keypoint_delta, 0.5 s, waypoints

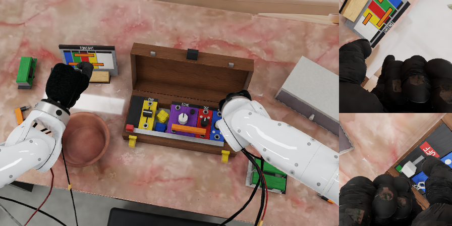R 184 882 342, -4 98 -20, -16 -20 -97, 35, tips 8 -121 201, 5 -172 200, 8 -122 129, 21 -120 123, 31 -118 111. L -245 772 424, 11 84 53, 17 -54 82, 35, tips -11 119 190, -11 169 193, -1 122 126, 9 123 120, 18 125 100. Camera 957, 0 93 38, 100 0 0

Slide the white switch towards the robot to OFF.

R498504483499499494501500503r500500500 L500500500500498504499503496t501500500i500499500
